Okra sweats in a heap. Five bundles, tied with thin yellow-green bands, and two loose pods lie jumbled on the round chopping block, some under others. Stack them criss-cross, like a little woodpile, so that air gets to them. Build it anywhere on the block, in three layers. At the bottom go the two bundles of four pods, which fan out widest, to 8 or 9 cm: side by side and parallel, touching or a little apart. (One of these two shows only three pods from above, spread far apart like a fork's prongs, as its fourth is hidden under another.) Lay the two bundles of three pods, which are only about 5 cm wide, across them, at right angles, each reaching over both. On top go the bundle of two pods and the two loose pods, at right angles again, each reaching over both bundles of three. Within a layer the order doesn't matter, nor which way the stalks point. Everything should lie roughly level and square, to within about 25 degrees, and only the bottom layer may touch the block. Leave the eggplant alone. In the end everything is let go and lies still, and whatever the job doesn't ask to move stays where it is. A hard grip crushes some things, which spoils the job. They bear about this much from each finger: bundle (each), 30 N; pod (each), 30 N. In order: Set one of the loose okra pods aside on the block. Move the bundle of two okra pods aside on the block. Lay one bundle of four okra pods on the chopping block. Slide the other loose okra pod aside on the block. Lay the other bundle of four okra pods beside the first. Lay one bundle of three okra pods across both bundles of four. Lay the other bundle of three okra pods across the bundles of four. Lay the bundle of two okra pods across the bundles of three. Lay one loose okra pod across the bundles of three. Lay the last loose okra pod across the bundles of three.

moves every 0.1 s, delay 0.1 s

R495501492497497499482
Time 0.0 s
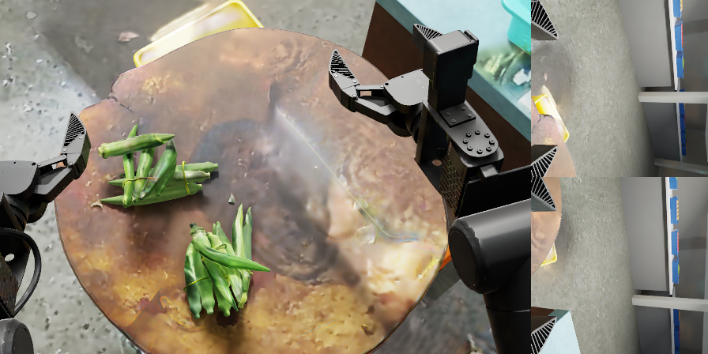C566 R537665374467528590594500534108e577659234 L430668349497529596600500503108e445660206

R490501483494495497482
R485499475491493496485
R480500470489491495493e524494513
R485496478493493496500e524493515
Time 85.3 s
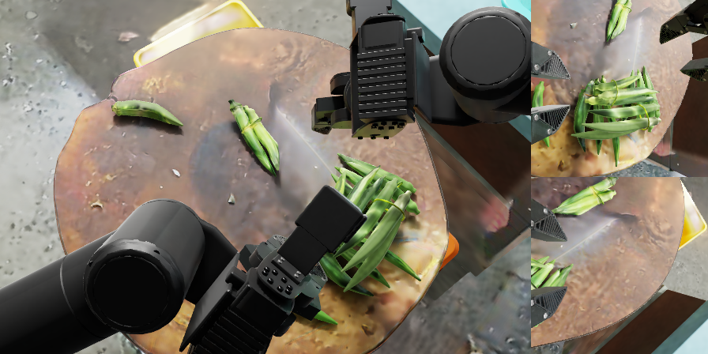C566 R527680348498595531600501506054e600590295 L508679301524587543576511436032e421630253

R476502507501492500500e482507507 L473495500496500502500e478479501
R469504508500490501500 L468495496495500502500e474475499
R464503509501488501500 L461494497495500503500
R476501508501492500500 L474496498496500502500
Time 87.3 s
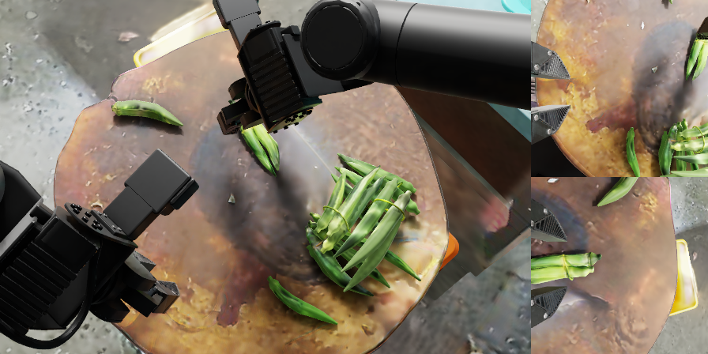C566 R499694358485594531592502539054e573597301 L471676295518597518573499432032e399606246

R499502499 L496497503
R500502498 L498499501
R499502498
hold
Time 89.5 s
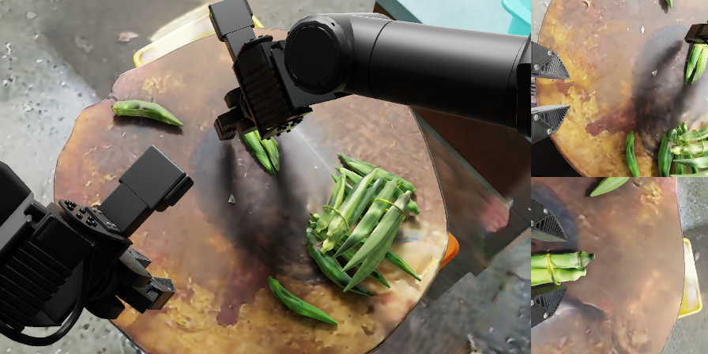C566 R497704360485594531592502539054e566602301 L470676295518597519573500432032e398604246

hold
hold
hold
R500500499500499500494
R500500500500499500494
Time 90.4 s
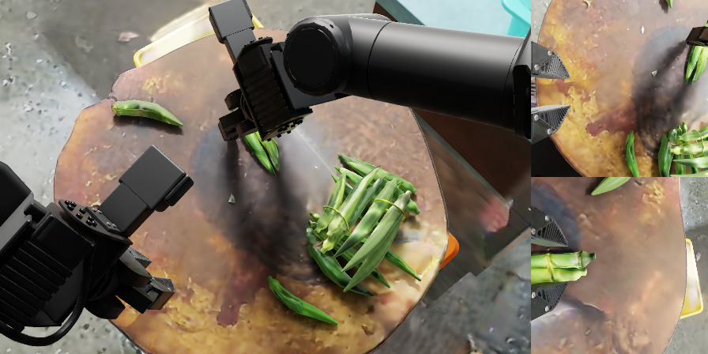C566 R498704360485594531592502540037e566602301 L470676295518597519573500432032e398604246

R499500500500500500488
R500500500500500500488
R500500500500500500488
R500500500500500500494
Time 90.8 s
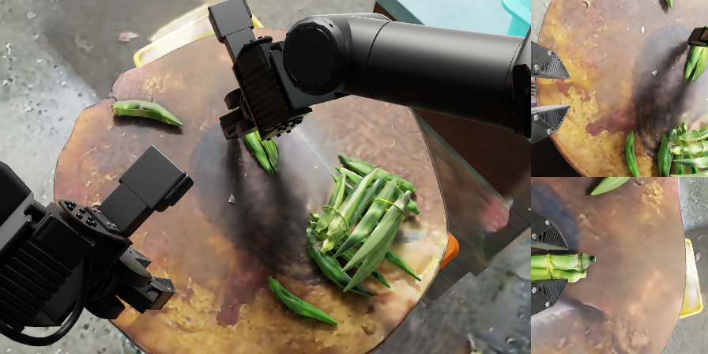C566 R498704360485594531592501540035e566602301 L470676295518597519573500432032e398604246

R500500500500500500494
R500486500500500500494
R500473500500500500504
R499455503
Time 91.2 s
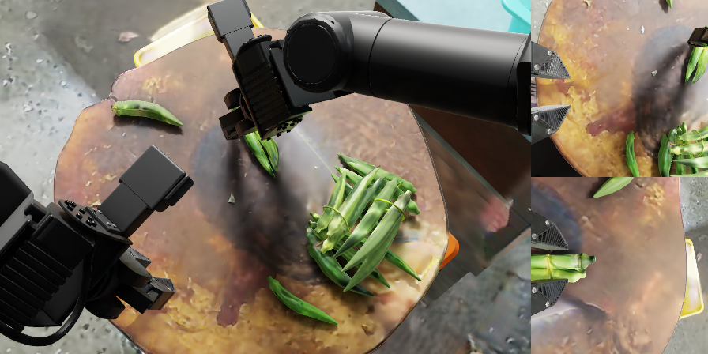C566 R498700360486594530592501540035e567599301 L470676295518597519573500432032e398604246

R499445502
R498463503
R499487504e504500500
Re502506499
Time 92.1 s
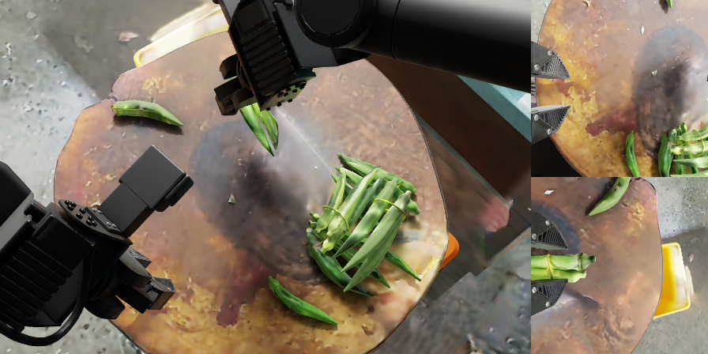C566 R497686360485594531592502540035e572594302 L470676295518597519573500432032e398604246

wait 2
R510499494499497500500
R520498488498494501500
R527496485497492501500
R530496483497490501500
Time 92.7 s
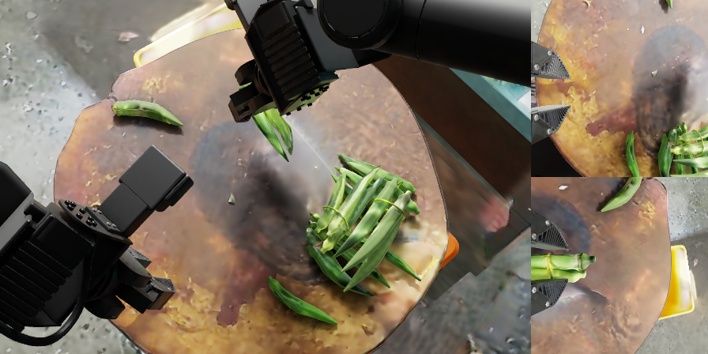C566 R506686355481595526588504548035e581593301 L470676295518597519573500432032e398604246

R528496485497491501500
R529497484497492500500
R530497483497491500500
R529497484497491501500
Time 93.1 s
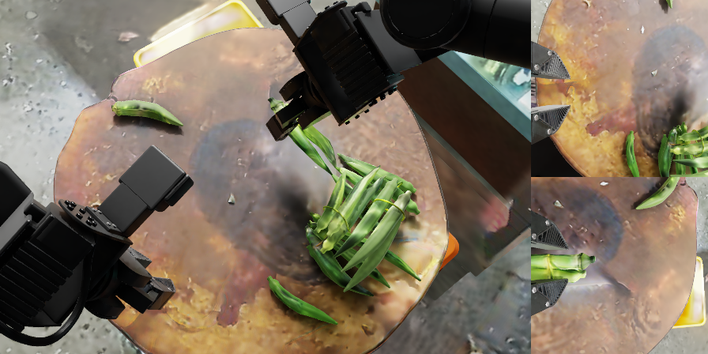C566 R516685348478596519581507558035e592590298 L470676295518597519573500432032e398604246

R529496484497491501500e527500490
R530496482497491500500e527501489
R526497483497492501500
R526499483496491501500
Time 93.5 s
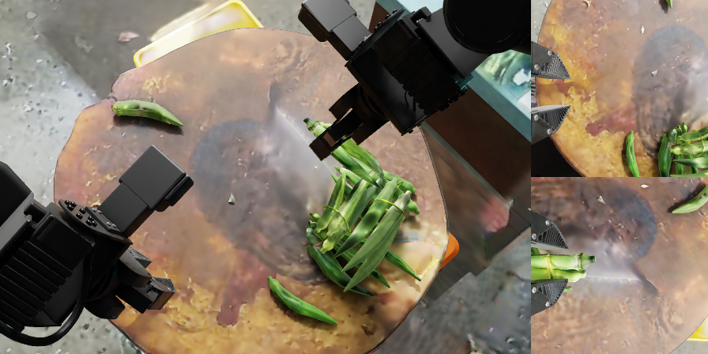C566 R529684340475596511572511569035e603589293 L470676295518597519573500432032e398604246

R527500483497491500500
R524499487498493500500
R515499490498495500500
R510505494499497500500
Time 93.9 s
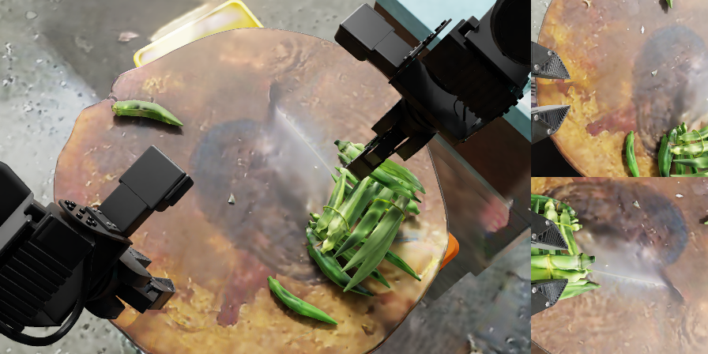C566 R537684335474596506565513575035e609589290 L470676295518597519573500432032e398604246

R507510494499497500500
R507512494
R504509495499498500500
R503508496
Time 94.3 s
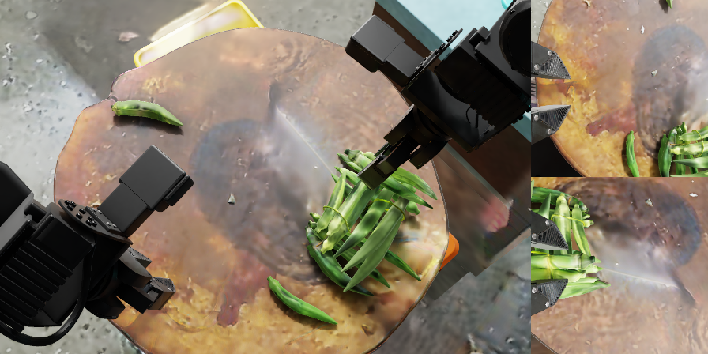C566 R540688334474597504563513577035e611589289 L470676295518597519573500432032e398604246

R503507496
R503507496499499500500
R503507496
R502506496499498500500
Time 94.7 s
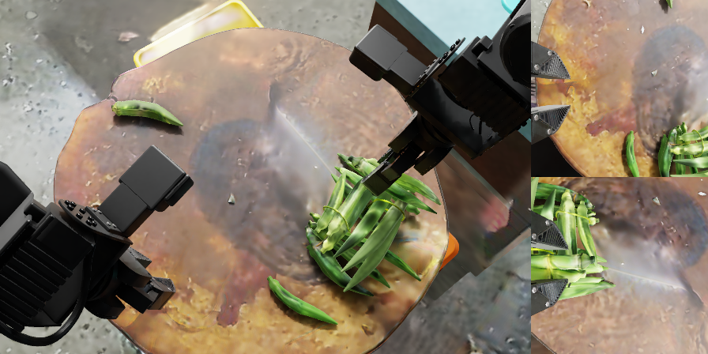C566 R541690333474597503562514577035e611590288 L470676295518597519573500432032e398604246

R501504497
R501502497
R501502498
R500502498
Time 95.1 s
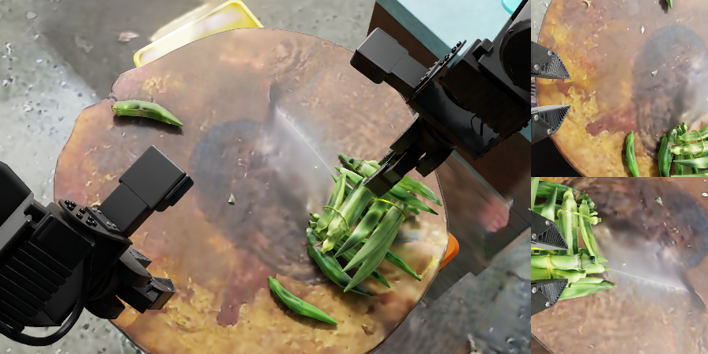C566 R542691332474597503561514578035e611590288 L470676295518597519573500432032e397604245

R500502498
R500502498
R500501498
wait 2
R500500499500500500516 L494500504502500498500
R500500499500500500516 L488499508505500496500
R503487499500500500512 L479500512508499494500
R506474500500500500505 L475500514509500492500e480498459
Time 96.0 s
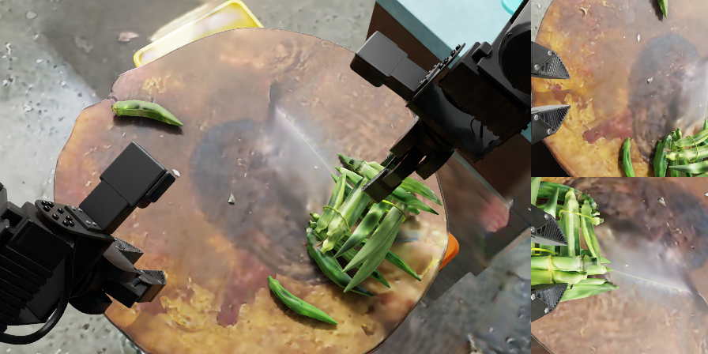C566 R542690330475597501561515578048e612590288 L466675300523594526573501432032e394605239

R495474493501500499500 L475500512508499492500e482492460
R484481482502499497500 L478499510508500494500
R481487476501497496500 L482501508506500494500
R479493477501497496500 L491502503503500497500
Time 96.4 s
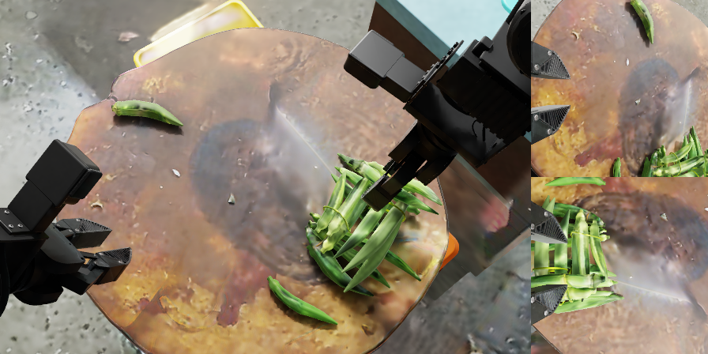C566 R538683324479598501561512579049e611587289 L456675306534587536573500432032e388603226

R477499476501497495500 L497502499
R476502473500497495500 L502501498
R485501484e490505505
R485501485501499498500e490506505
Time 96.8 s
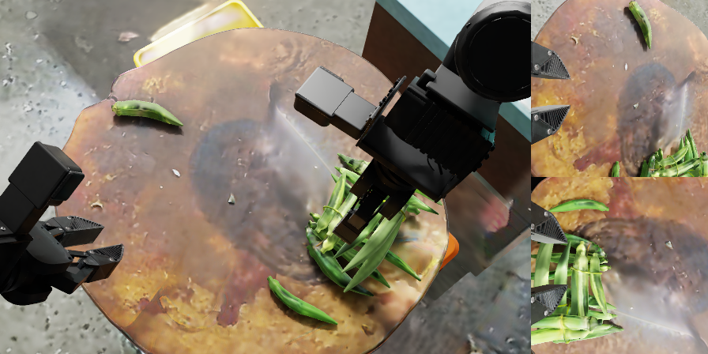C566 R530683315486599501559508581049e604588293 L456675306534586537573501432032e387603223

R480503478501499497500
R475504471500497496500
R486503483500498497500
R486504484500499497500
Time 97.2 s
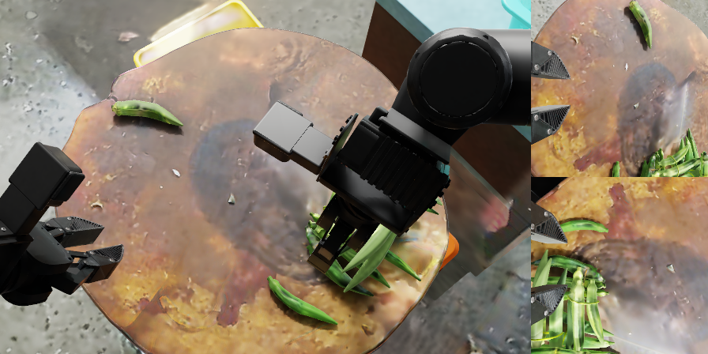C566 R523684306491600501557505582049e597590296 L456675306534587537573501432032e387603223

R481506480501499496500
R478507475501498496500
R486505483500499497500
R491509489
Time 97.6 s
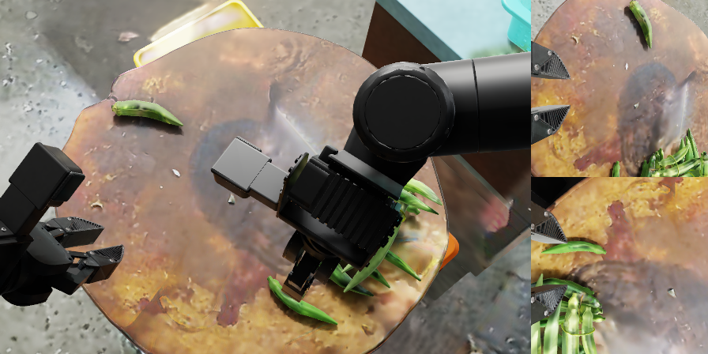C566 R516687298496600501556501583049e590591299 L456675306534587537573501432032e387603223

R492512493501499499500
R494512493
R494509495500500499500
R495508497
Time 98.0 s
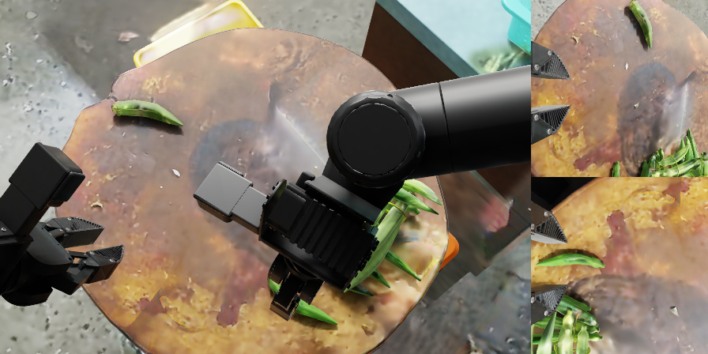C566 R513691296498600502556500583049e586594300 L456675306534587537573501432032e387603223

R496506497
R497506498501500499500
R496505498
R496505497
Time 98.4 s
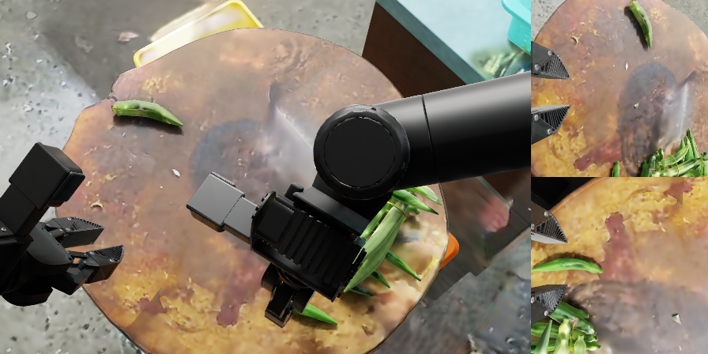C566 R512694294499600502556499583049e583595300 L456675306534587537573501432032e387603223

R497504499
R498502501
R499501502
R499500502
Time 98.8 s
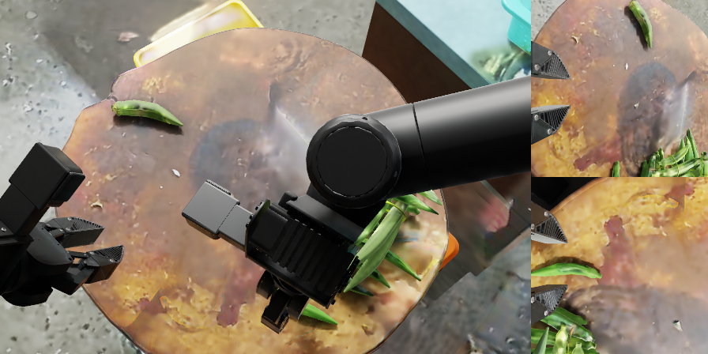C566 R511695293499600502556499583049e582596300 L456675306534587537573501432032e387603223

R499500502
R499499502
R499499502
R499499502
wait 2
R500502501500500499494
R500506501501500499494
R500508499501500499488
R501509498500500499490
R501508498500499499493
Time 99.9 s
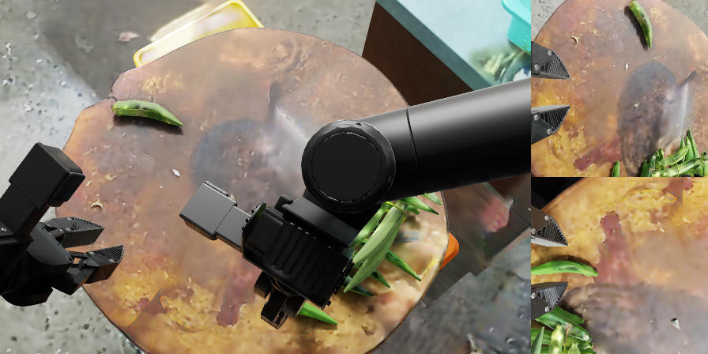C566 R511697294500600503556497583039e581597300 L456675306534587537573501432032e387603223

R501508498
R501509498
R501509498
R501509498500500499500
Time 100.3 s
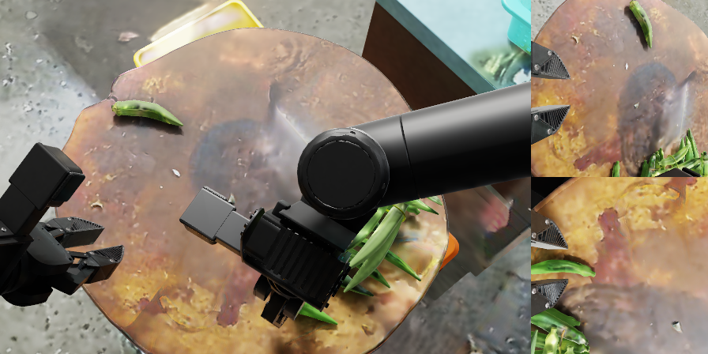C566 R511700294500600504555497583036e580599300 L456675306534587537573501432032e387603223

R501509498
R501509498
R501508498500500499500
R501507498
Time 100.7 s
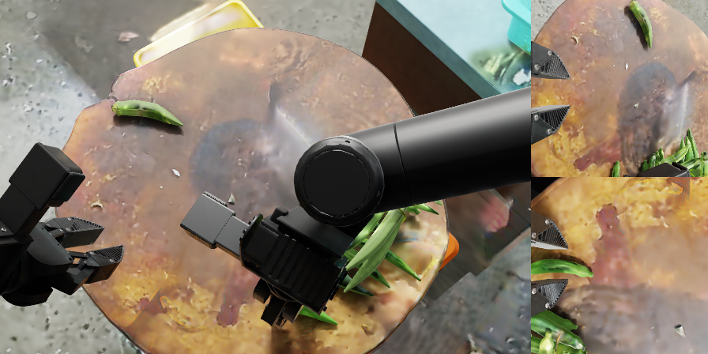C566 R511703294501600505555495583036e579601300 L456675306534587537573501432032e387603223

R501505498
R501502498
R500501498
R500501498
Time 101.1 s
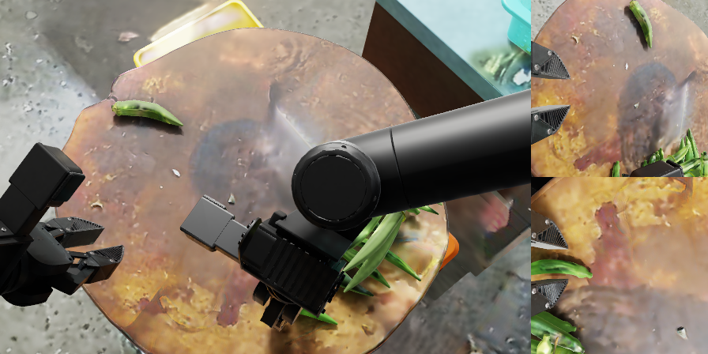C566 R511704294502600505555495583036e579601300 L456675306534587537573501432032e387603223

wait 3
R500500499500500500494
R500500499500500500494
R500500499500500500488
R500500500500500500488
R500500500500500500488
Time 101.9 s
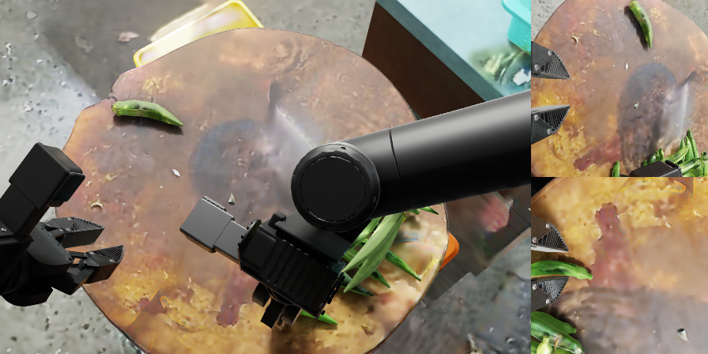C566 R511704294502600505555495583025e578601300 L456675306534587537573501432032e387603223

R500500500500500500488
R500500500500500500488
R500500500500500500490
R500500500500500500491
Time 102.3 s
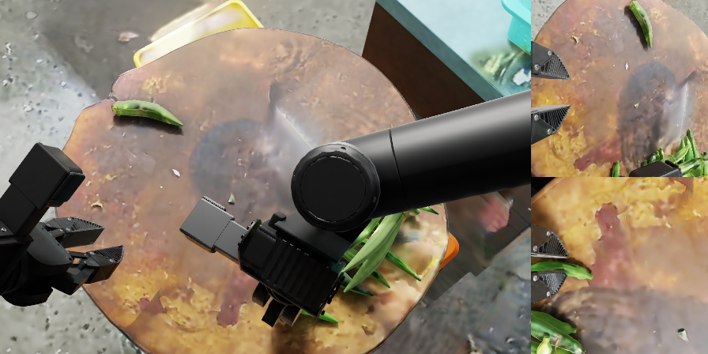C566 R511704294502600505555495583016e578601300 L456675306534587537573501432032e387603223

R500500500500500500492
R500500500500500500495
R500500500500500500504
R500486500
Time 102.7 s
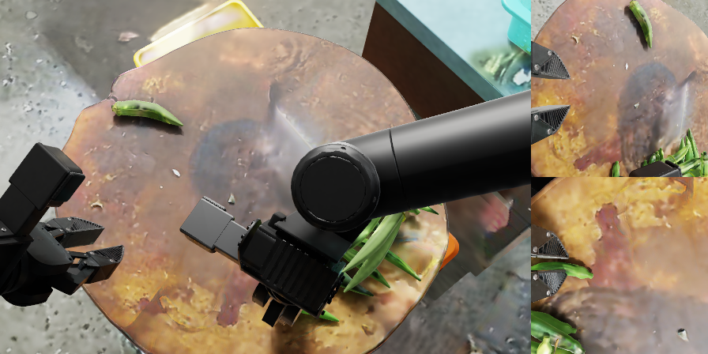C566 R511704294502600505555495583015e579600300 L456675306534587537573501432032e387603223

R500472500
R499455504
R499445504
R498464505
